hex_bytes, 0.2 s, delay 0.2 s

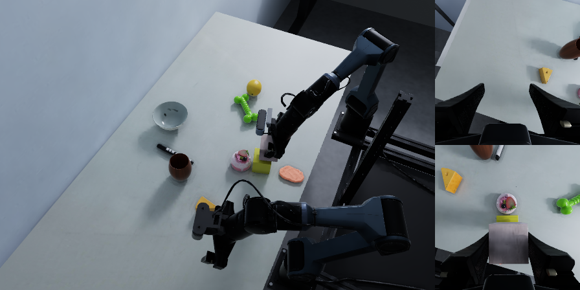R 163 947 687, -34 94 6, 17 0 99, 59. L -20 886 349, -47 88 8, 16 0 99, 92. Camera 1064, 0 81 59, 100 0 0

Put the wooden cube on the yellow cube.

7FA80683A800800800A86800800800800800800163
